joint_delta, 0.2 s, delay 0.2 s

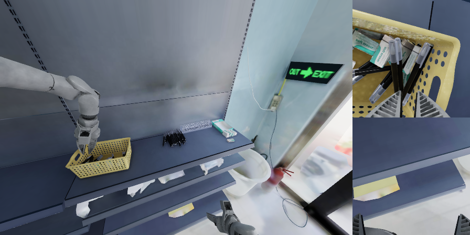R joints -86 0 -1 -113 0 -47 -1, 331 -227 -267, 49 -1 -87, 1 -100 1, 119. L joints -79 49 160 -77 11 -48 -59, 488 541 119, -6 39 -92, -41 83 38, 17. Base. Camera 58 27 593, 86 0 -50, 0 -100 0

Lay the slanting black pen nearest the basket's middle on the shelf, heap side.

L618305531517385559419501
